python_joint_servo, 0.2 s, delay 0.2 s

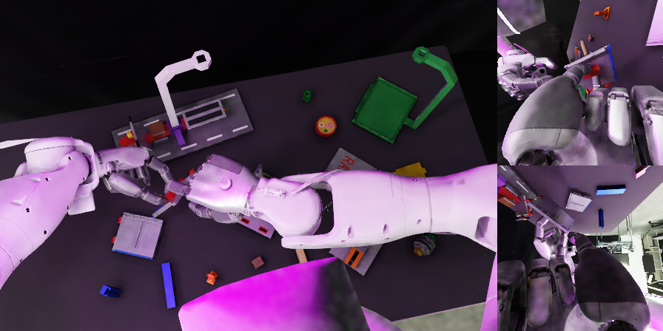R joints 81 -35 -8 110 -112 -6 -23, 396 99 206, 25 47 -85, -74 -47 -48, 22, tips -47 -78 199, -46 -108 198, -28 -77 98, -6 -78 91, 12 -85 82. L joints 102 -42 -40 71 -48 33 20, 425 140 137, -66 -51 -55, 73 -26 -63, 13, tips -43 86 193, -44 107 193, -26 79 99, -6 81 93, 13 87 83. Camera 172 34 1059, 29 -6 -96, -21 -98 0
right.servo_j([1.415, -0.612, -0.147, 1.922, -1.949, -0.113, -0.406])
right.gripper.move(0.022)
right.move_thumb(-0.047, -0.078, 0.199)
right.move_index(-0.046, -0.108, 0.198)
right.move_middle(-0.028, -0.077, 0.098)
right.move_ring(-0.006, -0.078, 0.091)
right.move_little(0.012, -0.085, 0.082)
left.servo_j([1.778, -0.728, -0.693, 1.242, -0.837, 0.583, 0.355])
left.gripper.move(0.013)
left.move_thumb(-0.043, 0.086, 0.193)
left.move_index(-0.044, 0.107, 0.193)
left.move_middle(-0.026, 0.079, 0.099)
left.move_ring(-0.006, 0.081, 0.093)
left.move_little(0.013, 0.087, 0.083)

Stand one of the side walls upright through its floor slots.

right.servo_j([1.361, -0.511, -0.169, 1.797, -1.972, -0.152, -0.418])
right.gripper.move(0.021)
right.move_index(-0.046, -0.109, 0.198)
left.gripper.move(0.000)
